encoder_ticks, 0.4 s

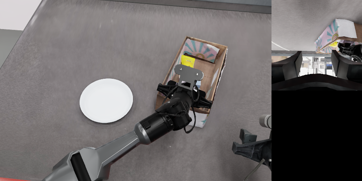R joints -16 50 -42 22 36 -27, 284 -324 188, 79 -1 -61, 0 100 -1, 64. L joints -55 152 -156 38 56 -46, 475 -175 103, 79 -25 -56, 31 95 1, 65. Camera 11 -50 704, 59 6 -81, 10 -99 0
1866,2621,1574,2304,2461,1737,64,1419,3778,278,2484,2684,1529,65

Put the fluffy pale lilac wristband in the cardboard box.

1866,2621,1574,2304,2461,1737,64,1418,3768,291,2489,2672,1519,66
